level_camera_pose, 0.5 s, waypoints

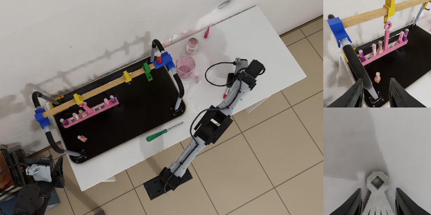R 351 1218 467, 3 91 42, 100 0 -8, 41. L -366 952 71, 7 46 89, 100 0 -8, 33. Camera 1249, 0 97 26, 100 0 0
R588805367503591542600500492041 L408738268507546589600500492033

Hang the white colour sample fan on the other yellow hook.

R588808370504590542600499492041 L408738268507546589600500492034
